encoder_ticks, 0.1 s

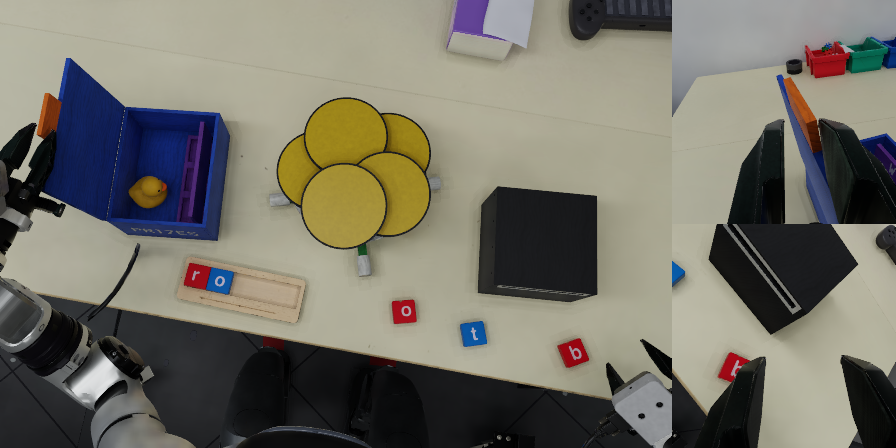R joints 50 -61 -56 -15 28 -3 54, 197 -331 151, 74 28 -62, 64 -57 51, 43. L joints -33 37 55 -9 14 51 -71, 331 364 228, 98 -12 -13, -13 -99 -9, 20. Camera 134 -1 846, 24 4 -97, 16 -99 0
2618,1354,1416,1872,2372,2018,2659,43,1671,2465,2674,1950,2209,2631,1239,20

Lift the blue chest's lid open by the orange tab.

2618,1354,1416,1872,2372,2018,2659,44,1663,2484,2690,2002,2191,2616,1227,19
